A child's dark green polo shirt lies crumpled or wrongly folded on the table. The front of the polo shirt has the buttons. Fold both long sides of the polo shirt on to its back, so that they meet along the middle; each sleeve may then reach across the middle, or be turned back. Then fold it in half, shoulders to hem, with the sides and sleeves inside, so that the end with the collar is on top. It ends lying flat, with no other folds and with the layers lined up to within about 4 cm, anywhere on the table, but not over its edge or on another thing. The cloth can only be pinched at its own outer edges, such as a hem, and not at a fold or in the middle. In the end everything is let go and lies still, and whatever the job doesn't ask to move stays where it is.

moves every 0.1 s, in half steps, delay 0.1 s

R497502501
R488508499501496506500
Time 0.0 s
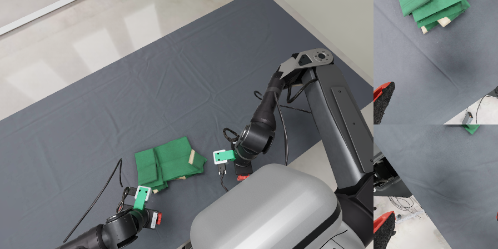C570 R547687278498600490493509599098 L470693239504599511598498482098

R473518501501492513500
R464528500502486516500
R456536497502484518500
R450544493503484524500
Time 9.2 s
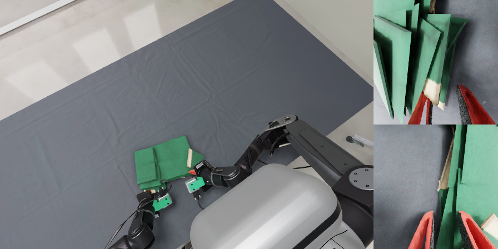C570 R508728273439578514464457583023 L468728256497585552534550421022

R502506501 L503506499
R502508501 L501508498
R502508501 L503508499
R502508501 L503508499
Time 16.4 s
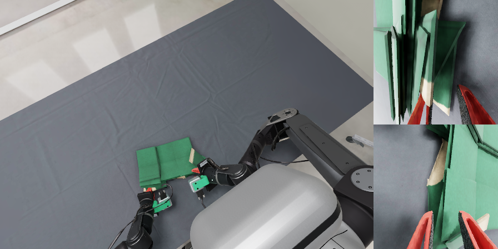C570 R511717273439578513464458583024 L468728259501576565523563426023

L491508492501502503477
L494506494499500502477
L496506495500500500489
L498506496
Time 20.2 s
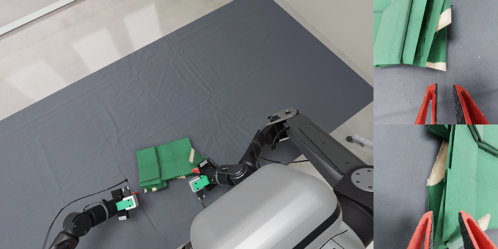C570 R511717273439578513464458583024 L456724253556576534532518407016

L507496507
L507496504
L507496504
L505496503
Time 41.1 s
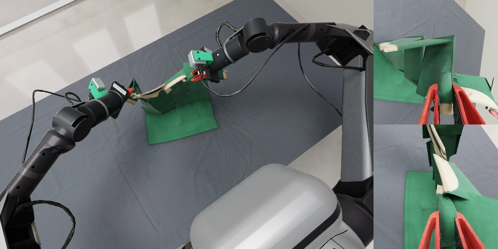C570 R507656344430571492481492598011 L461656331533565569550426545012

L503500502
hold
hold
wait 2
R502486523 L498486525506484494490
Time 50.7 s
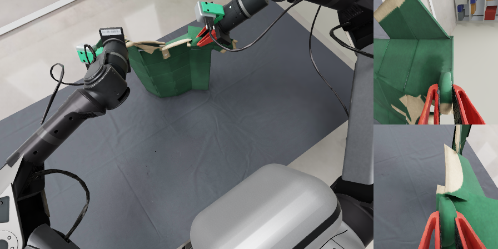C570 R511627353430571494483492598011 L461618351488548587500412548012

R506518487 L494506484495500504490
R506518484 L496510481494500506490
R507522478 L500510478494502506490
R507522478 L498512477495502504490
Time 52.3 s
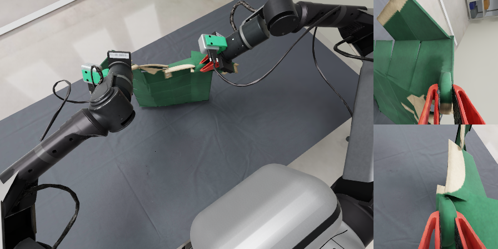C570 R514637339430571493482492598011 L463625338486555582510418557012

R502510497 L496510492498500503490
R502510497 L494508491
R502510497 L496508492
R502508497 L494508494498500503490
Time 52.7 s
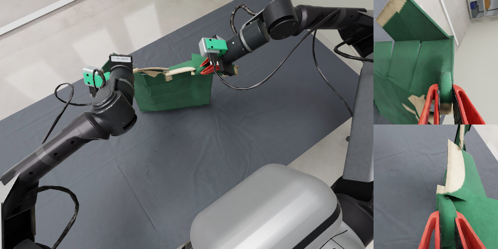C570 R514638338430571493482492598011 L464626336486556582512419558012

R502508497 L494508494
R503508499 L496508495
R503506499 L496508495
R501506498 L494506494499500502490
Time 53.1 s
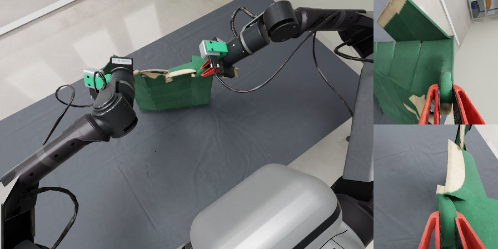C570 R514638337430571493482492598011 L464627335486557581513420558012

R501506498 L493506496
R501508498 L493506496498500503490
R503508499 L496506495
R501506498 L496506495
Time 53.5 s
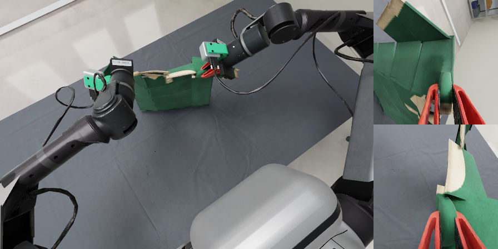C570 R515639336430571493482492598011 L464627335485557581513420559012

R501506498502500501490 L496506495
R501506498 L496508495
R503508499 L496508495498500503490
R502506501 L496506495
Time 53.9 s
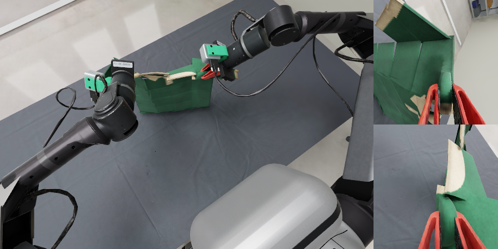C570 R515640336430571493482491598011 L464628334485557581514420559012

R502504501 L495504497
R501504503 L496504499
R501504503 L496504499
L496504499
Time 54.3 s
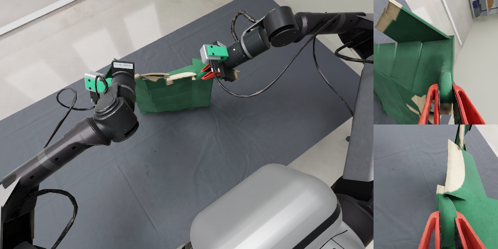C570 R515640336430571493482491598011 L464628333485557580515421559012

L496502499
L496502499
hold
hold
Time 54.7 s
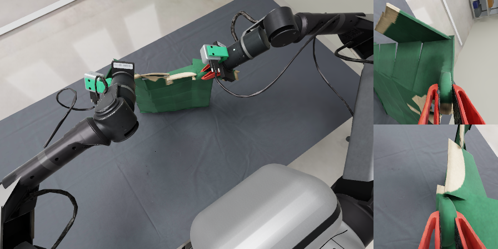C570 R515640336430571494482491598011 L464629333485558580515421559012

R503506492498498499490 L501508491502500501490
R505514486 L504516483503500502490
R506520480 L506522477
R506522480498498499490 L506522477503500499490
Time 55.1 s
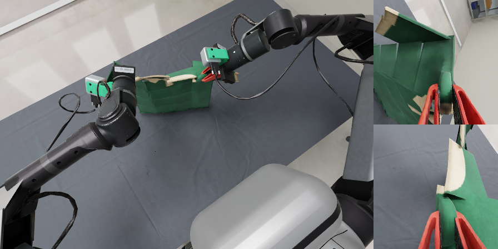C570 R515642334430571493481491598011 L464631331484556581516420558012

R506520480 L506520477504500501490
R507520483498498499490 L504522476
R506520480 L504522476503500502490
R507522483497498501490 L503522478
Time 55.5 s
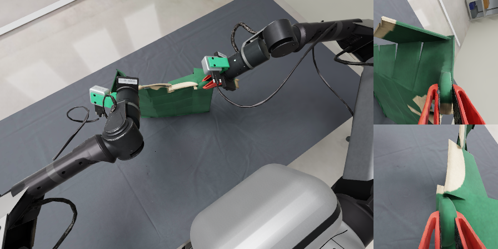C570 R516646330430571491480492598011 L465635326483554583518419556012

R505514486 L506518484
R506516487 L503516485503500499490
R504518483498498499490 L505516482
R506522480 L504524476503500499490
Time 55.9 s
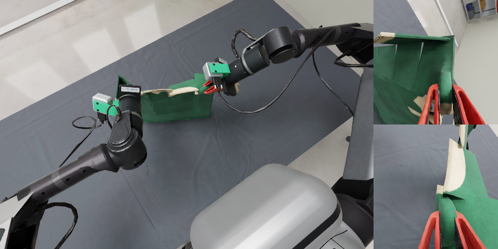C570 R517648327430571490479493597011 L466637324483552584518418555012

R506522480 L504522476504500501490
R506520480497498498490 L504524476
R506520480 L504524476503500499490
R505520479 L506522477
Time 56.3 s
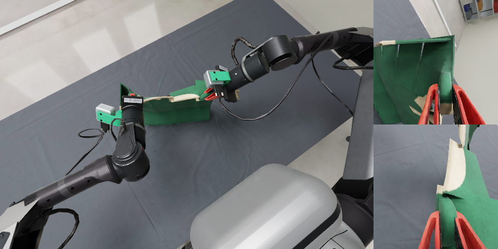C570 R518652324431571488478494597011 L467641319482550585519417552012

R506522477 L504524476502500501490
R504516483 L503516485
R506516484498498499490 L504518483503500499490
R504518483 L503518481
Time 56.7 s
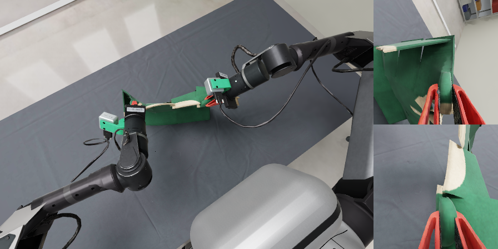C570 R519656320431571487477495597011 L467645315482547586520416550012

R505522479497498498490 L504524476503500499490
R504522476 L503522478504500501490
R504522476498498499490 L504524476
R504522476498496499490 L504526476502500501490
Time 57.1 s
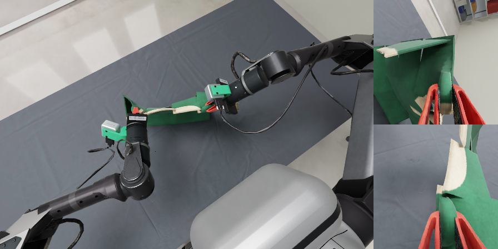C570 R519659316431571486476496597011 L468649311482545587521415548012

R506522477 L504524476
R505522479497498498490 L506524477503500499490
R504516483 L505516486
R503516485 L504518483502500501490
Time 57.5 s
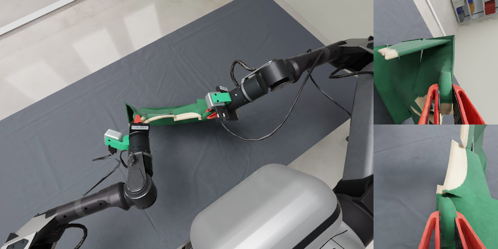C570 R520663312432572484474497597011 L468653307481544588522414547012

R502518479 L503518481
R505522475498498499490 L504524476501502503490
R503522473 L503524478
R502522475497498498490 L501524477501502503490
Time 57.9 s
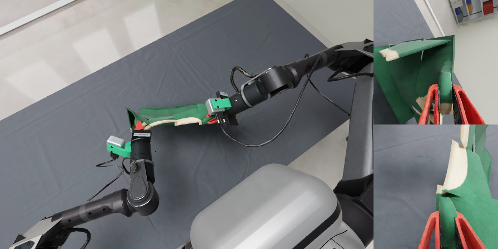C570 R521666309432572484474497597011 L469656304481542589524414546012

R503522473 L502524475
R504522476 L502526475502500501490
R503524473497498498490 L504524476
R502518479 L504518483
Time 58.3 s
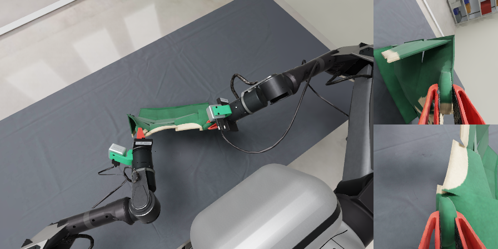C570 R522670305432572483474499597011 L469661299480540590526414544012

R502518479 L503516485498502503490
R501518477 L501518481498502506490
R503522471497498498490 L503524478
R503524471 L502526475498502503490
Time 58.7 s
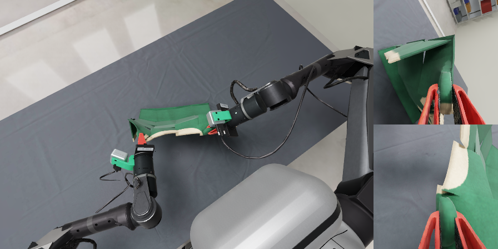C570 R522673301432571482474500597011 L469664296480540589528415544012

R502524472498498496490 L502524475
R503524471 L501524477499502504490
R503524471497498498490 L501524477
R503524471 L504526476498502503490
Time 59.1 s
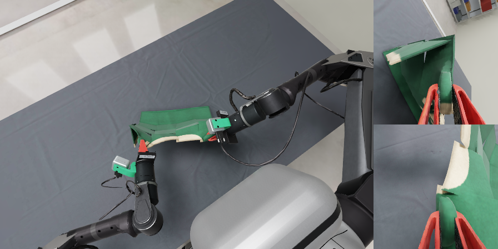C570 R522676297433572481474501597011 L470668292480539590532416544012

R502518479 L501518484
R501518477498500496490 L501518484499500502490
R500520476 L501518481499502504490
R501522469 L502524475
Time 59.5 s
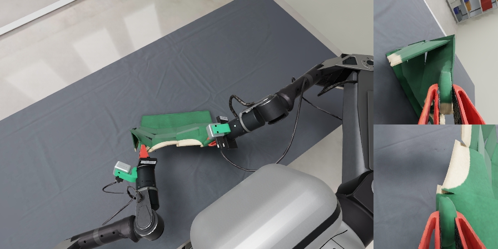C570 R522680293434572481475503597011 L470672289480539590535418544012

R501522469497498498490 L501524477498502503490
R501522469 L503524478497502505490
R501524469497498498490 L503524478
R502524468 L503524478498502503490
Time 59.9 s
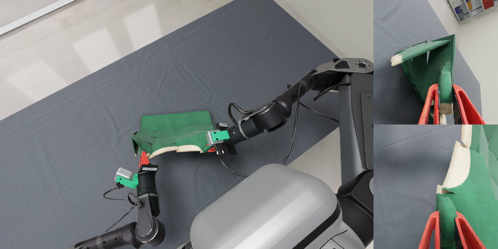C570 R522683289434572480475504597011 L469676285479540589538419545012

R502524468498498496490 L501524477499502504490
R501516477 L502516482
R500516476497498498490 L502518482499502502490
R498518474 L502518482498502503490
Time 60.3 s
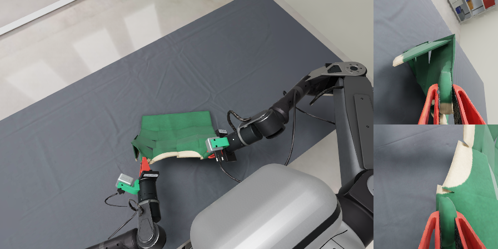C570 R523686285435573479475505597011 L469679281478540589540420545012

R499522470 L501524477498502503490
R500522468497498498490 L501522477498502503490
R501522467 L500524476498502503490
R500522468497500498490 L500522478499502504490
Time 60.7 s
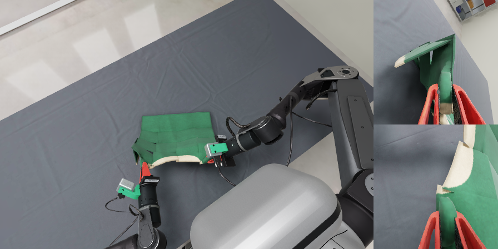C570 R522690281435573479475506597011 L469684277478540589544422545012

R499522466 L500524476498502503490
R501522467495498497490 L501526477498502503490
R501516474 L498518484
R498516477 L500518486498500503490
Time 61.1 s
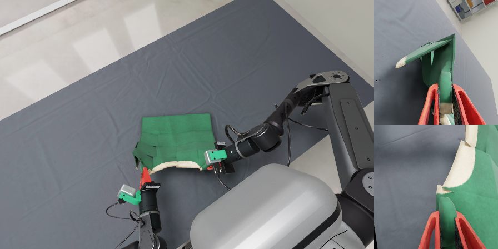C570 R522694276436573477475509596011 L469688273478540589546424545012

R497518476 L500518483
R499522470499500497490 L500522478498502503490
R498522467 L497526476497502505490
R497520464497500498490 L495524475
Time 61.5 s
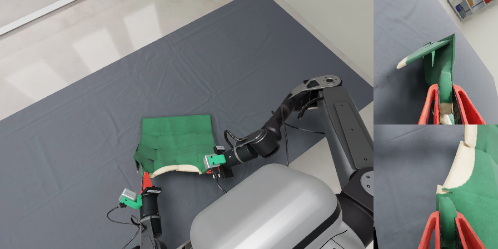C570 R522697273436574478477508597011 L469690270478539589549425545012

R497520464 L497526476497500505490
R499520466 L496524478498500506490
R499522466497500498490 L498524477498502503490
R501516474 L500518483
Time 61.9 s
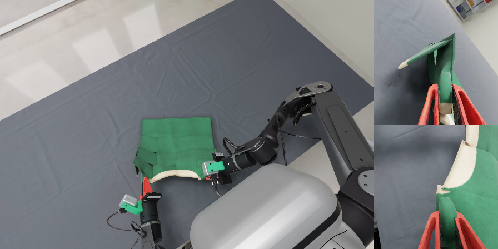C570 R521701268436574479478509597011 L469695265477539589552427545012

R499514473 L497518483498500503490
R495518475 L497518483498500506490
R495520468497500498490 L496524478
R496520466 L496524478498502503490
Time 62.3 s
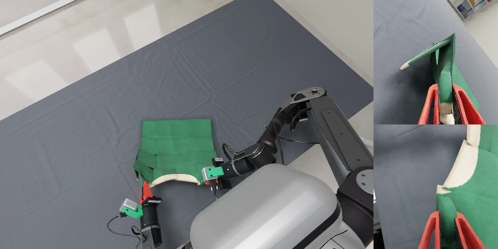C570 R521704263436574478478510597011 L468698262476539589554430546012

R495522468 L494524477497502505490
R494522469497502498490 L494524477497500505490
R495522468 L496524478498500506490
R495522468 L496524478
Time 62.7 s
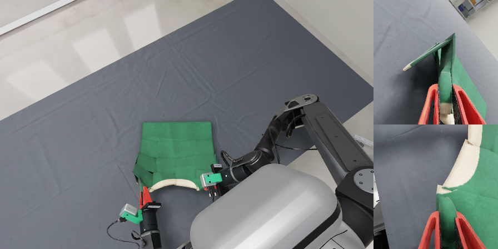C570 R520707259436574478479511597011 L467702258475539589557432546012

R498516474 L497518483
R497516476498500496490 L496518485498502503490
R492516476 L494520484497502505490
R489518471 L490526479497500505490
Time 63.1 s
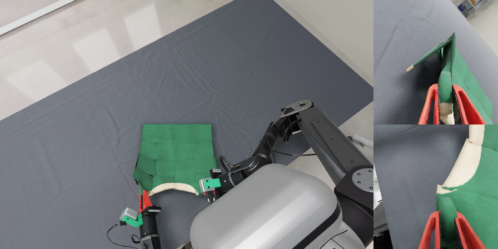C570 R519710255437575478479512597011 L466704255475539589559434546012

R491518467497500498490 L490524479499500504490
R492520468 L493524478498500503490
R491520467497502498490 L493524478497502505490
R492520468 L492524480
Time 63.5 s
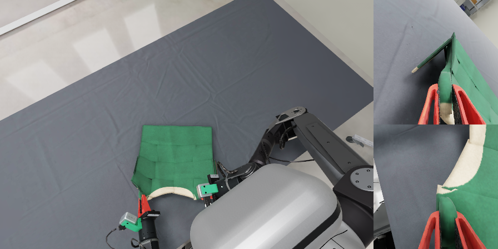C570 R517713251437575478481512597011 L464709251474539588562437546012

R491520467 L490526479498500503490
R494514477 L493518486
R492512476498502496490 L493516486498500503490
R490514476 L490518486501502506490
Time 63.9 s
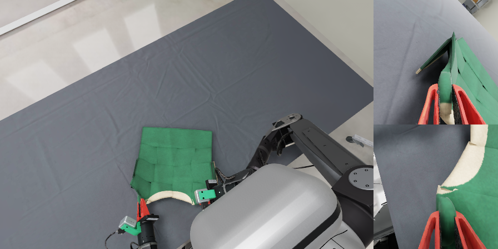C570 R516716247438575478482514597011 L463712249473539588564439547012

R484516470497502498490 L486524481501502506490
R484518470 L485524480498500506490
R485516468495502497490 L485524480498500506490
R485516468495502497490 L487522484501500506490
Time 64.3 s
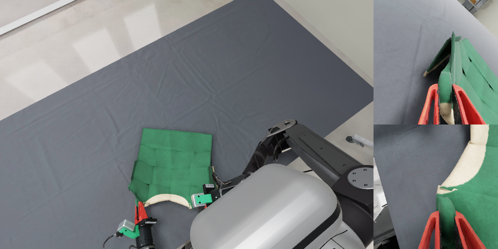C570 R513719242438576478484515597011 L460716245472536589567442545012

R484514470 L486524481501500506490
R486516471498502496490 L488524482499502504490
R491510477 L492518487
R494504484498500499526 L496508492499500502525
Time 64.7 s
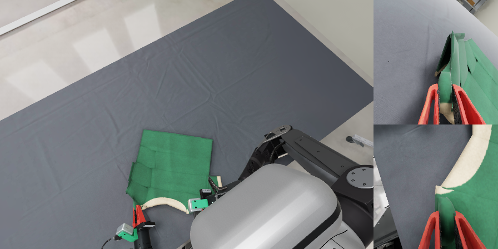C570 R511722239439576478485517597011 L457719243471535589570444545012

R497500493498500499526 L499504497500500500525
R499502497500500500519 L501504498498500499519
hold
hold
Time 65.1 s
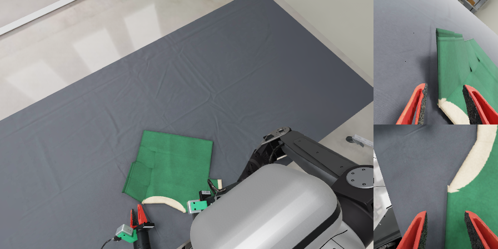C570 R510722237439576477485517597036 L457720242471535589570445545035

hold
hold
R512470503 L507470483
R523440508 L512440465
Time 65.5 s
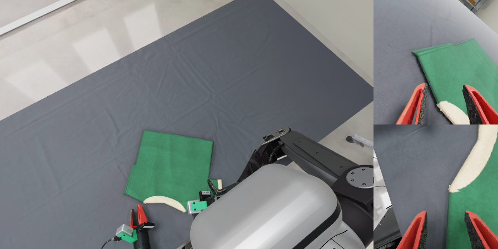C570 R511721237440577478486517598036 L458718242471535589570444545035

R514420507499500502505 L506426470500500500505
R503420509502500501505 L498426484499500502505
R496448507 L498454496
R490472500502496504500 L497480501
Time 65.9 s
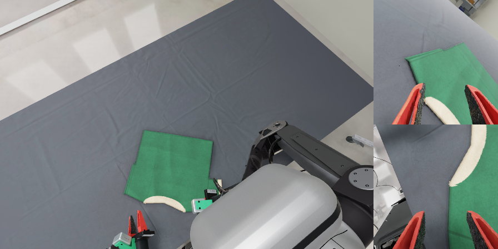C570 R514709238440577478487518598040 L459706237472536589570444545039

R497494501
hold
hold
hold
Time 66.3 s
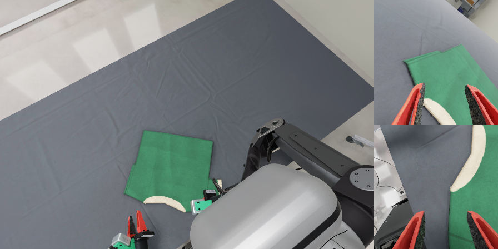C570 R513707238440577477486518597040 L459705237472536589570444545039

L495496504486498495500
L493492507473496489500
L492478512470494487500
L491474513470494487500
L494474516472496488500
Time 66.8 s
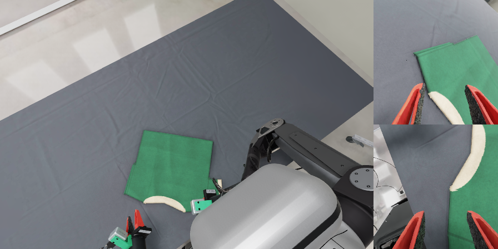C570 R513707238440577477486517597040 L458705237472558576563451560039

L493474517471496490500
L495474518472496488500
L498470525473498487500
L496472524472498488500
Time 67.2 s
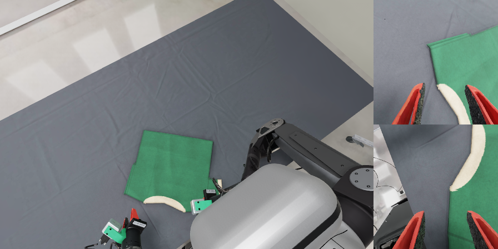C570 R513707238440577477486517597040 L456703237476578558556463574039

L495472525473496489500
L497474527473496489500
L495476525472496488500
L493476524472496488500
